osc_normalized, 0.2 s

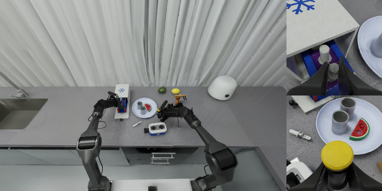R 392 -80 143, 45 58 -69, 81 -58 4, 22. L 532 228 115, 66 -37 -65, -49 -87 0, 13. Camera -64 31 822, 69 0 -73, -2 -100 -2

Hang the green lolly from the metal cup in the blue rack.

[-0.101, -0.038, 0.021, 0.052, -0.026, 0.100, 1.00, 0.000, 0.000, 0.000, 0.000, 0.000, 0.000, 1.00]
